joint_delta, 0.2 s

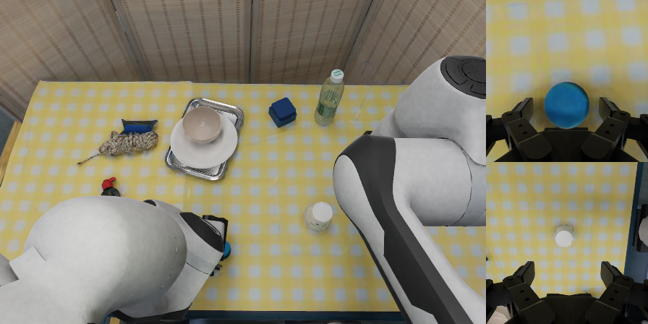R joints -1 -41 -1 -155 1 113 46, 327 -255 313, 0 2 -100, -100 4 1, 80. L joints -33 8 -7 -161 -95 163 105, 253 36 27, -5 -37 -93, -99 13 0, 80. Camera 126 -22 898, 40 -1 -92, -3 -100 0

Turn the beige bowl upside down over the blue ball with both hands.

R500501485491510513488500 L503469505482550493456499
